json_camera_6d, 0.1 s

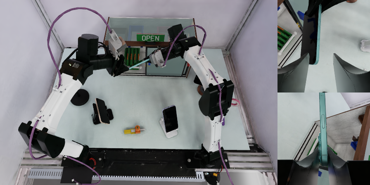R 35 -158 888, -91 26 34, -36 -89 -28, 12. L -61 -119 790, 78 -20 59, 51 75 -43, 40. Camera 955, -2 -51 -86
{"right": {"position": [0.035, -0.158, 0.888], "rotation": [-0.226, 0.379, -0.897, -0.360, -0.889, -0.285], "gripper": 0.012}, "left": {"position": [-0.061, -0.119, 0.790], "rotation": [0.358, -0.634, -0.685, 0.509, 0.748, -0.426], "gripper": 0.040}}

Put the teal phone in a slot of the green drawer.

{"right": {"position": [0.014, -0.138, 0.897], "rotation": [-0.212, 0.321, -0.923, -0.396, -0.892, -0.219], "gripper": 0.000}, "left": {"position": [-0.090, -0.097, 0.805], "rotation": [0.620, -0.447, -0.644, 0.535, 0.842, -0.069], "gripper": 0.040}}
